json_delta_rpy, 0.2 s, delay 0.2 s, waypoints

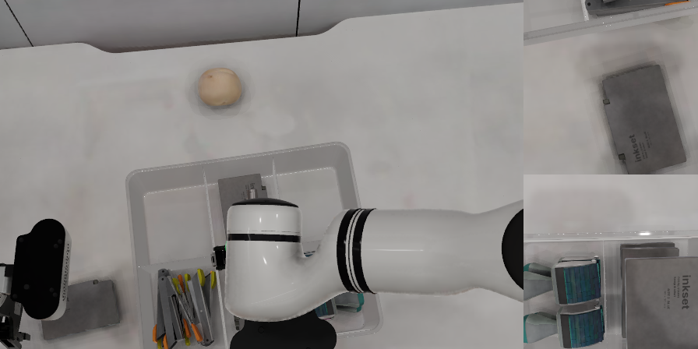R 345 47 99, 19 1 -98, -5 100 0, 59. L 316 335 56, 0 0 -100, -100 10 0, 62. Camera 162 54 939, 32 -3 -95, -10 -99 0

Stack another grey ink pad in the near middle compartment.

{"right": {"position": {"x": -5.0, "y": 0.5, "z": -30.0}, "rotation": {"roll": -0.4, "pitch": 0.1, "yaw": 0.0}, "grip": 0.69}, "left": {"position": {"x": -4.0, "y": 0.4, "z": -32.0}, "rotation": {"roll": 0.1, "pitch": -0.2, "yaw": -0.2}, "grip": 1.00}}
